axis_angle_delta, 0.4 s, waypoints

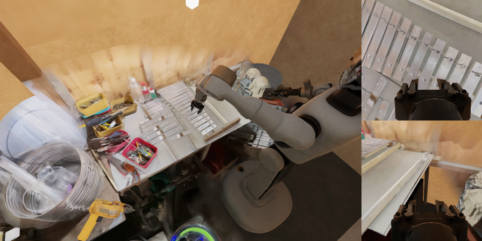R 385 -319 150, 77 28 -57, 34 -94 1, 45. L 543 298 115, 18 3 -98, -85 -49 -17, 45. Camera -75 755 1079, 51 -28 -81, -49 -87 -1

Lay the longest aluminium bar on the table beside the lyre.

right position: 0.0 0.0 0.0; gripper: 4.6
left position: -0.7 15.3 -0.5; rotation: 0.48 0.44 -0.76 23.3; gripper: 4.6
